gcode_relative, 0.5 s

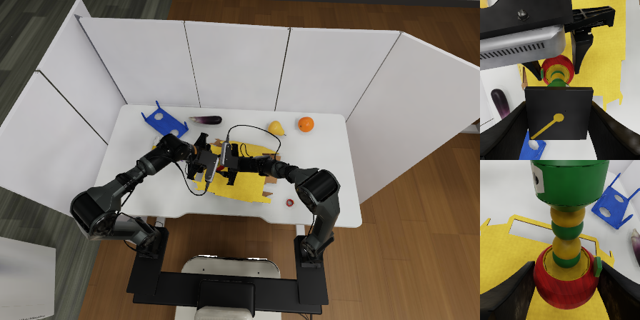R 292 63 153, 26 78 -57, 94 -7 34, 58. L 258 101 254, 31 -27 -91, -89 25 -38, 54. Camera -153 -38 1067, 46 2 -89, 5 -100 1

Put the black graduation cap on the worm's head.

T1 G91 G1 X0.0 Y0.0 Z0.0 A0.0 B0.0 C0.0 S46.8
T2 G91 G1 X1.3 Y-1.5 Z-5.7 A0.0 B0.0 C0.0 S48.3
